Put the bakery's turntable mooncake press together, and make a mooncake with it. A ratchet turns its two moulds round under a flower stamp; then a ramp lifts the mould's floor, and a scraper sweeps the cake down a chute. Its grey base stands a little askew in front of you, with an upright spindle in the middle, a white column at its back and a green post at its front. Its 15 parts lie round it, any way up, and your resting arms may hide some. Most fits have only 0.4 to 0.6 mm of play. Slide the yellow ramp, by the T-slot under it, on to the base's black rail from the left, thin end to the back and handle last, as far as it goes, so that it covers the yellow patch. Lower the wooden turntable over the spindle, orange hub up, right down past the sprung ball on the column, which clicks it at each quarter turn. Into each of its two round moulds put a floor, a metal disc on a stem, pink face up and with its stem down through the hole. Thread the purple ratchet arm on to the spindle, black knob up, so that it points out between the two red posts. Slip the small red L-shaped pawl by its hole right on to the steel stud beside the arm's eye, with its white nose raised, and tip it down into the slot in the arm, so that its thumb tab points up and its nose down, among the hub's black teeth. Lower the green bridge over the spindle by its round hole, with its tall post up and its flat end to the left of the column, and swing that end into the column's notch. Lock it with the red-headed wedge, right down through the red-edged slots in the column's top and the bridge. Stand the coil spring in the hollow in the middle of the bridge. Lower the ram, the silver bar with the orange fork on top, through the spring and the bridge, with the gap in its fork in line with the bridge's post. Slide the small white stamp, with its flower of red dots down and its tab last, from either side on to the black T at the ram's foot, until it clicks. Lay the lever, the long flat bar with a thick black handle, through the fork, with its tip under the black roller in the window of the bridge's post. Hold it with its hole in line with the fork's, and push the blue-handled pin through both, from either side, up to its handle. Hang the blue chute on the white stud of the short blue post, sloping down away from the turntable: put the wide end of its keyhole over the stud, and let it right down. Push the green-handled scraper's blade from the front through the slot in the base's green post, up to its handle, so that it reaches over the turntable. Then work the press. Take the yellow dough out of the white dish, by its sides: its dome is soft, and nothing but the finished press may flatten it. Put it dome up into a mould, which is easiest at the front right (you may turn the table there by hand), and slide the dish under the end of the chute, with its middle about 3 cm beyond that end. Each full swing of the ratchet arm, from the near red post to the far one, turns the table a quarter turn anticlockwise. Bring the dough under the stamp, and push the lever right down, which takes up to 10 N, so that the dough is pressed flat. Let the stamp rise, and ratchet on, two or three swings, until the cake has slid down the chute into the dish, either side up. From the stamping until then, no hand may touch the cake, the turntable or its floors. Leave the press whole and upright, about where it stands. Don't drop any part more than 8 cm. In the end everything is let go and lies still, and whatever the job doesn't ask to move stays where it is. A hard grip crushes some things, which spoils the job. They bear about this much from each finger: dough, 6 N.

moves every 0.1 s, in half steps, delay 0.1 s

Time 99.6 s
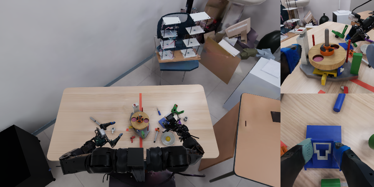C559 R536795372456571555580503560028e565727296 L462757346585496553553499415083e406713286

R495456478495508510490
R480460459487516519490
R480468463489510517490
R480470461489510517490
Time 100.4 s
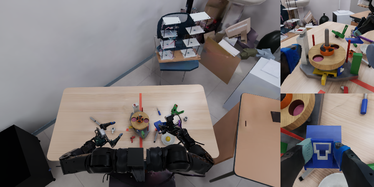C559 R528779360448567553584529545028e573721283 L463757345585496553553502415081e406713286

R462458462484518529490 L526502498533496516488
R464462464482518527490 L526500500535496516491
R464464468482518527490 L528498500535496514488
R463464474482518529490 L526498500535496514491
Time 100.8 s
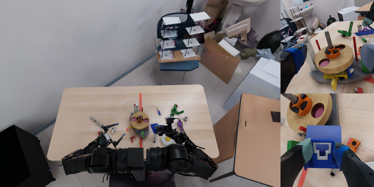C559 R521772353443563553582550528028e574719277 L467758345584494553553528420067e408716286

R463468480482520529490e478516465 L526498500533496514488
R461470486484520529490e466526462 L526498501533494514491
R456470491484522533490 L526498501535494516488
R458472494482522531490 L526498501535496516491
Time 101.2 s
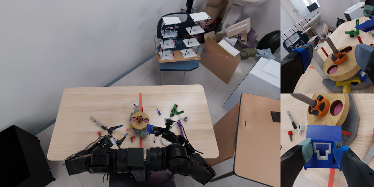C559 R514767349439558553573568510028e570722271 L472758345584491554550553431051e410719285

R460474502484522531490 L524498501535496514488
R459474508484520531490e435540474 L524500501535496514491
R463478512486520529490e427544476 L522500503531494514487
R467478518490520527490 L518500505525496511491e515518489
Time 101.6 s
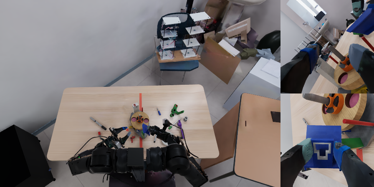C559 R506763348435553554558581491028e562727267 L477757345584486553544573448035e413723285

R473484514491514522490 L516500503520498509500e515516487
R485488511495508512490e456520493 L502498508512494505500
R487488511497506510490e450520491 L502500504510496505492
R489488515497510512490 L506500504512496507492
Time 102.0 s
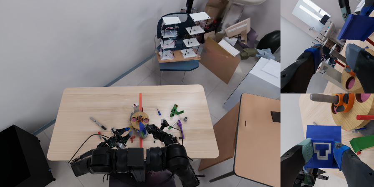C559 R502762350433549556548586482028e553732265 L480757345584485552540582458027e415725284

R487490511495510512490 L508500504512496507495
R487490511495510512490 L508498502512498505500e515514483
R487488513495508512490e446514497 L508498502514498505500e519516481
R489488513497508510490e442514497 L502498506510496503500
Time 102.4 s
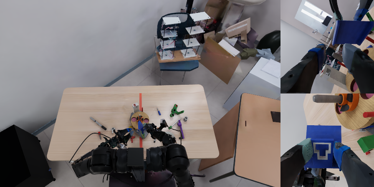C559 R499761350433547557541588475028e547734264 L482757345585484551537587466021e417727283

R495488516502508508490 L498500506
R498494508 L498498506
R502496506 L498498506
R502496506 L498496504
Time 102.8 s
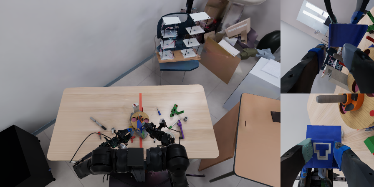C559 R498760351433545558536589473028e541735264 L483757345584484551536588469021e418728282

R502496506 L498496504
R502496506 L498498504
R502496506
R502498504
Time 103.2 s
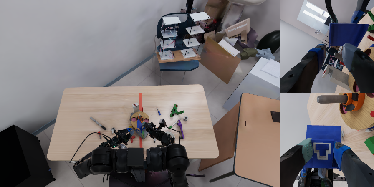C559 R498760351433545559536589474028e541735264 L482757346584483551536588469021e418728282

hold
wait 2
L511492511
L519486517502498502500
L523484515
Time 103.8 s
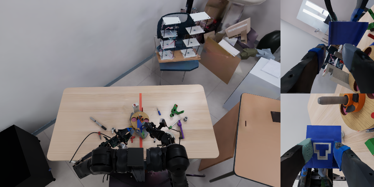C559 R498760352433545559536589474028e541735264 L483757347584484552535589470021e419728282

L522490509e518514495
L520494507e521516491
L516494509
L514496505
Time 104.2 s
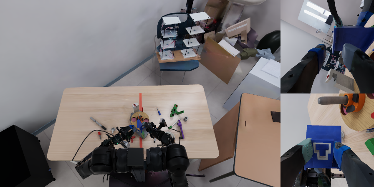C559 R498760352433545559536589474028e541735264 L487754350584484552535589471021e421730282

L514496505
L516496507
L514496505
L510498501e514510493
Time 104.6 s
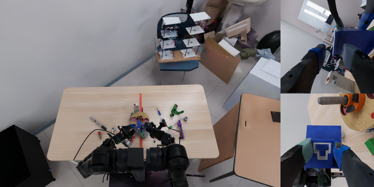C559 R498760352433545559536589474028e541735264 L488754351583484553536589471021e422731282

L508500498e515510491
L504498500498500498479
L502500498500502498479
L502500498500502498493
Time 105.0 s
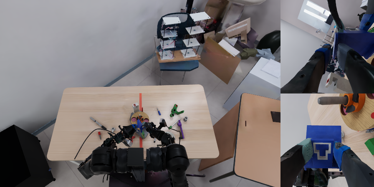C559 R498759352433544559536590474028e541735264 L490754352584484553535589471005e424733282

L504498496
L504498496
L502498496
L502498496
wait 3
R500500500500500500514
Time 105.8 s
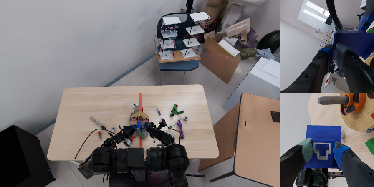C559 R498759352433544559536590474028e541735264 L490754352584484552536589470002e424733282

R500500500500500500514
R500500500500500500509
L498502506
L498502504
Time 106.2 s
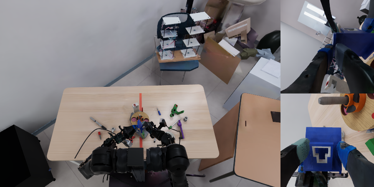C559 R498759352433544559536590474040e541735264 L490753351584483551536589471002e424733281

hold
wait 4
R519486481 L498502502486490501499
R538474464 L494502502474482500499
R540482462512496493500 L492500494470482498499
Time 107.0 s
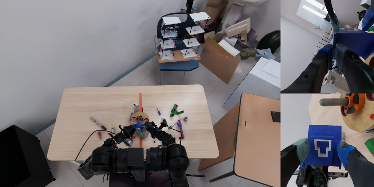C559 R501757351433544560536590475040e541734262 L490754352581487557537587467002e424732280

R534496470525492487500e497476456 L492498496468480498499
R527506480529492486508e486482467 L492498496468480498499
R521510487529494488508 L494496496470480498499
R517514491527494488508 L492496498470480498499
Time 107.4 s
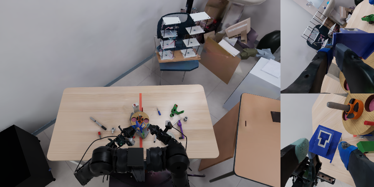C559 R507754347433536565544589496045e542730256 L488756351571501570544577454002e421729274

R518514493527494486505 L494496498470480498499
R520512493529492486506 L492496498470480498499
R520512493529492486505 L492496498470480498499
R520514493529492486506 L494496498470482498499
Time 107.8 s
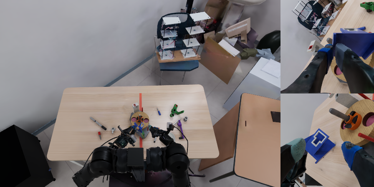C559 R510754347433527569552583519053e543729254 L485757350559518578553564445002e421728269

R518512493529492486505 L494496498470480496499
R520512495531494486506 L494494498470480496499
R520508497531494488505 L494494498470480496499
R520506501531494488506e561488520 L492494500472480498499
